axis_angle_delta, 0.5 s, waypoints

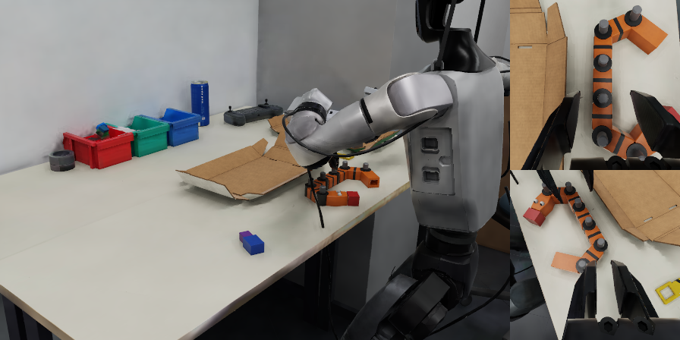R 244 -179 95, 34 65 -68, 89 -46 1, 17. L 270 -30 64, -1 -61 -79, -100 1 1, 54. Camera -319 966 478, 58 -73 -35, -78 -62 0

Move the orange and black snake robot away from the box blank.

right position: 2.0 -0.9 0.5; rotation: 0.37 0.48 -0.79 2.4; gripper: 1.8
left position: 0.0 0.0 0.0; gripper: 5.4
